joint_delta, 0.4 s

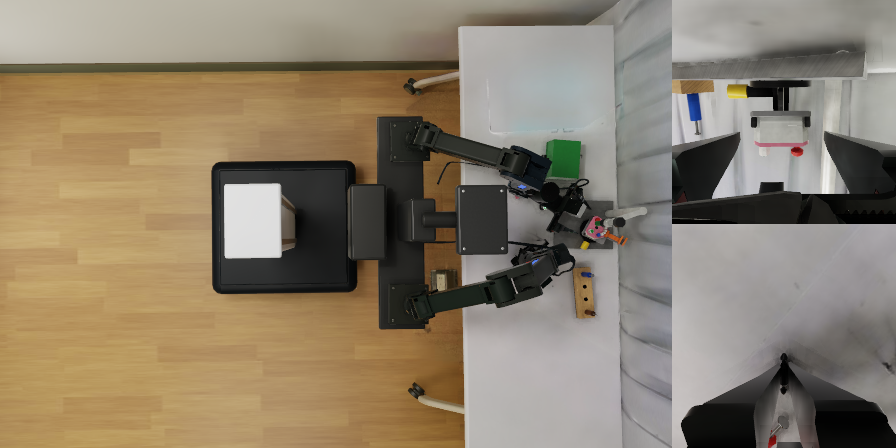R joints 20 132 75 -34 -4 68, 352 -109 12, -2 3 -100, 74 67 1, 7. L joints -23 153 69 74 7 1, 532 18 64, 87 -47 -16, 48 88 0, 84. Camera -266 -50 1983, 2 2 -100, 100 1 2

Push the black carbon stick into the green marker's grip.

R500498496505501500493 L510372417463530508501
